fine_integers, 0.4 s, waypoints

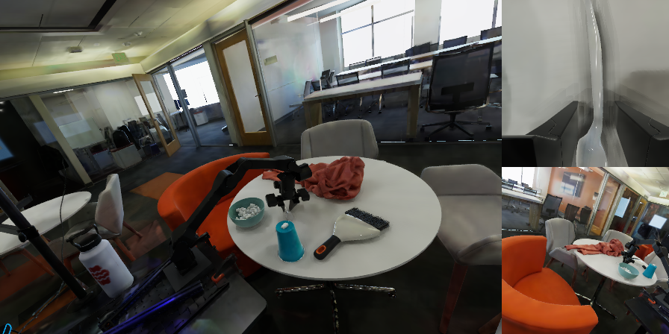R 466 -81 16, -3 26 -97, 84 -51 -16, 26. Camera -70 -669 589, 53 76 -38, 73 -63 -25
46572,-8081,1565,-25365,-14004,-1483,2605

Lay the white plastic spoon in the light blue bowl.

46746,-8053,1394,-25344,-13991,-1455,1151
